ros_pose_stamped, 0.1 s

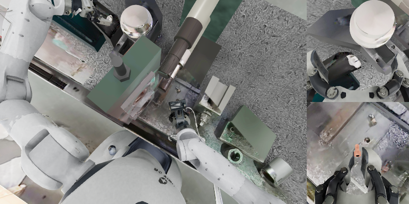R 367 100 50, 47 60 -65, 77 -63 -3, 12. L 453 550 284, 70 -41 -58, -49 -87 1, 126. Camera 193 89 966, 14 12 -98, 65 -76 0
right_pose: {position: {x: 0.3675, y: 0.0998, z: 0.0500}, orientation: {x: -0.824, y: -0.384, z: -0.371, w: 0.188}}
right_gripper: {position: 0.0120}
left_pose: {position: {x: 0.4531, y: 0.5495, z: 0.2842}, orientation: {x: 0.861, y: -0.223, z: 0.441, w: 0.122}}
left_gripper: {position: 0.1262}

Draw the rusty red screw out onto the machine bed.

right_pose: {position: {x: 0.3713, y: 0.1003, z: 0.0418}, orientation: {x: -0.840, y: -0.366, z: -0.362, w: 0.170}}
right_gripper: {position: 0.0000}
